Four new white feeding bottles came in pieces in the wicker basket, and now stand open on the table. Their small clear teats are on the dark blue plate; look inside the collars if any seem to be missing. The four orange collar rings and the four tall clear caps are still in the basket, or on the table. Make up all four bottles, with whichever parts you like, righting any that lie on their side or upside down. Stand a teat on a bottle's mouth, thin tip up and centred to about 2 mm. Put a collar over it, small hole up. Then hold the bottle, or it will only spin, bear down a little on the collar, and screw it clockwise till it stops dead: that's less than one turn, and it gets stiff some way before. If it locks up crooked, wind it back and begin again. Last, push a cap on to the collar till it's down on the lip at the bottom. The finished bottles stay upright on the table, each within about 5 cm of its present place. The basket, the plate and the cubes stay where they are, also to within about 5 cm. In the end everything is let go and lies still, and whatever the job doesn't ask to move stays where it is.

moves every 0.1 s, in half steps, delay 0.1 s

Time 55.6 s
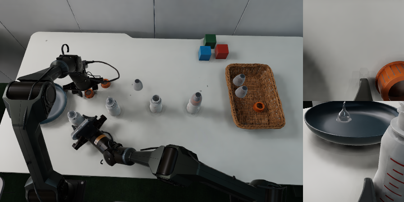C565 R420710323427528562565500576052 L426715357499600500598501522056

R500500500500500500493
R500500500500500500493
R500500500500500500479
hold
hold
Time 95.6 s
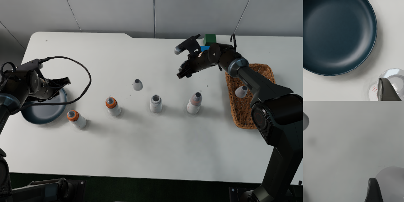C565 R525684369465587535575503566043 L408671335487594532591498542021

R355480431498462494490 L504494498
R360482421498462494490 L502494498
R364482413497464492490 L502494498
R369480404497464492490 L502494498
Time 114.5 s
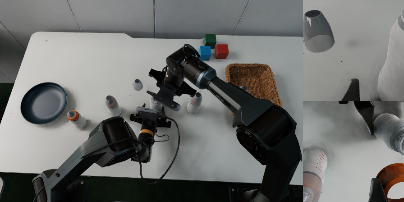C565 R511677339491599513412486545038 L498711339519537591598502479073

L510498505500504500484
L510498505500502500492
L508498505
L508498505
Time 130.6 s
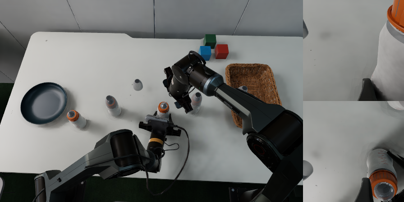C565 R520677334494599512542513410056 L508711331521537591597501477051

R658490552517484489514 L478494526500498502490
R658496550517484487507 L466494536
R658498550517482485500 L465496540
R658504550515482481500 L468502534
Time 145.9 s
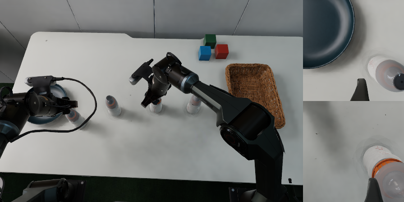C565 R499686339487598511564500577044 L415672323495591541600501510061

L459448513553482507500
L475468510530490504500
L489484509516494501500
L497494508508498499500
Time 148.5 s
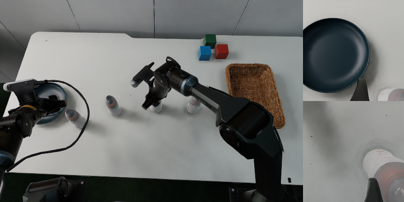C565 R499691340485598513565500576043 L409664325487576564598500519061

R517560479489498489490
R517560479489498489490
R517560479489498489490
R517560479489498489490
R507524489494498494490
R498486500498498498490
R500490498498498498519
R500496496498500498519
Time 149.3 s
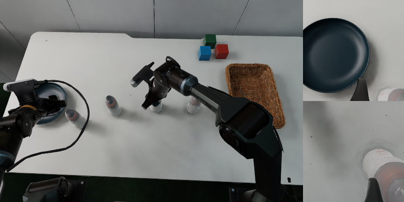C565 R499691340486598512565500576046 L409664325487576564598500519061

R500496498498500498513
hold
hold
hold
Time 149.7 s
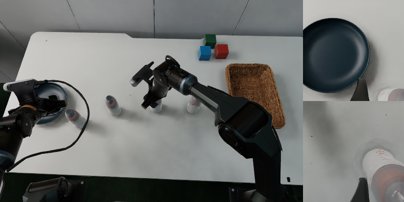C565 R499691340486598512565500576062 L409664325487576564598500519061

hold
hold
R502470496502500500500
R504442494
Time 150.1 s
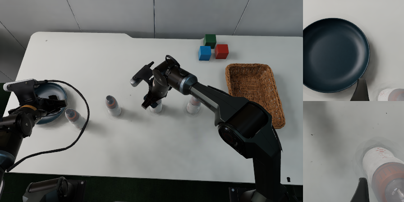C565 R499691339487598511565500576062 L409664325487576564598500519061

R528408492509506507500
R552384493515510513500
R585392484521520519500
R611408477526526522500
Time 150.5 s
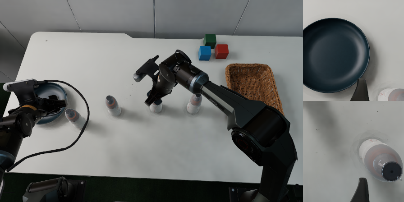C565 R504677337484597516567499574062 L409664325487576564598500519061

R620432464530530524500
R619444454532530526500
R616460442534530526500
R614472436534528526500
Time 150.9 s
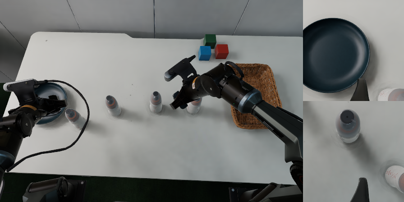C565 R525665330477592532579498562062 L409664325487576564598500519061

R604490433534526524500
R594502432534524522500
R567506447527520518500
R546508461521516515500
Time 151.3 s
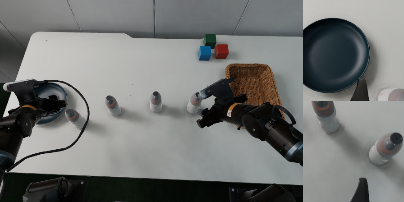C565 R543664317473582550587499549062 L409664325487576564598500519061

R521500485515508509500
R508496497510504505500
R502494504508502503500
R500494504506500502500
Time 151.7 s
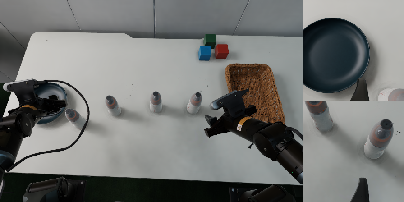C565 R547665313472578556590500544062 L409664325487576564598500519061

R500496504
R500496504
R500496504
hold
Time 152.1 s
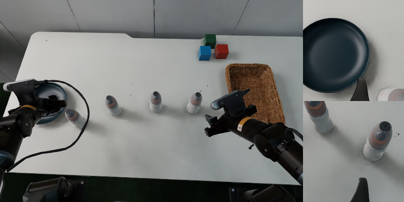C565 R547664314472577557590500544062 L409664325487576564598500519061

hold
hold
hold
hold
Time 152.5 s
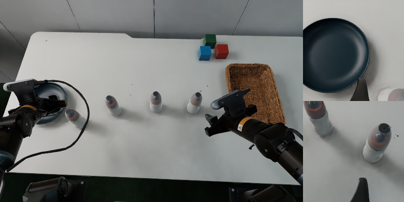C565 R548664314472576558590500544062 L409664325487576564598500519061

hold
hold
hold
hold
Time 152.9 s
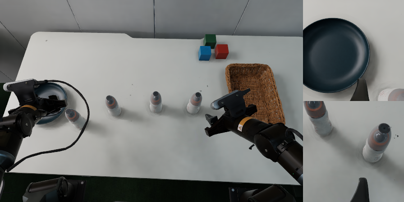C565 R548664314472576558590499544062 L409664325487576564598500519061

hold
hold
hold
hold
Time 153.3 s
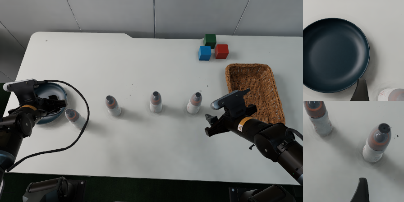C565 R548664314472576558590499544062 L409664325487576564598500519061

hold
hold
hold
hold
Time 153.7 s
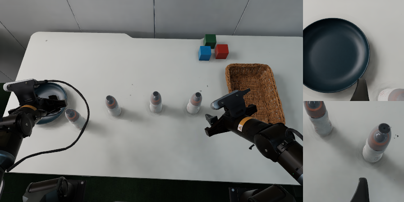C565 R548664314472576558590499544062 L409664325487576564598500519061

done
